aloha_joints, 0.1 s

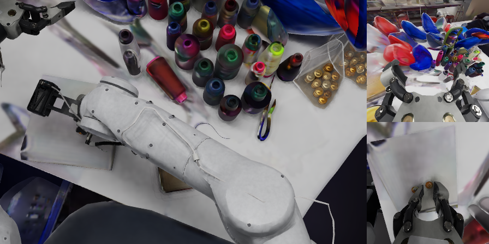R joints -17 -113 -20 -47 -17 -11 44, 309 273 19, 0 43 -90, 100 0 0, 23. L joints 83 -85 -122 -126 50 -31 -62, 462 336 321, 93 -28 -25, -28 -96 3, 120. Camera 199 -6 1025, 16 6 -98, 34 -94 0
[1.455, -1.478, -2.126, -2.203, 0.875, -0.549, -1.082, 1.00, -0.305, -1.977, -0.352, -0.819, -0.293, -0.192, 0.769, 0.19]

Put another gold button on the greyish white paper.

[1.455, -1.478, -2.126, -2.203, 0.875, -0.549, -1.082, 1.00, -0.253, -1.906, -0.335, -0.950, -0.281, -0.175, 0.805, 0.19]
